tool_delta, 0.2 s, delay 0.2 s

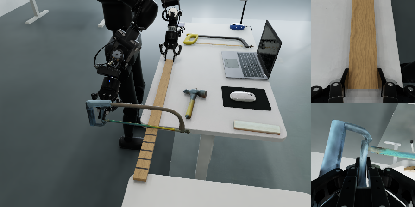R -236 652 726, -24 59 -77, 97 18 -17, 15. L 65 687 1249, -11 79 -60, -99 -1 17, 46. Camera 703, -1 63 78, 100 2 0

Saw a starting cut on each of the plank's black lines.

R497496501501499500485 L500500500500500500454
